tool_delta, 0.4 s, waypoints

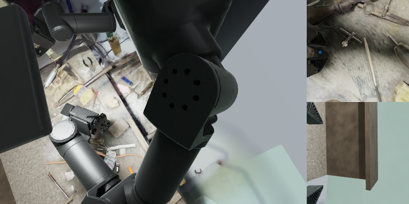R -630 564 288, -82 30 -49, -51 -1 86, 108. L -235 773 106, 0 100 0, 38 0 92, 22. Camera 788, 0 96 29, 100 0 0

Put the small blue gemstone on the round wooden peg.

L499501504500500500499
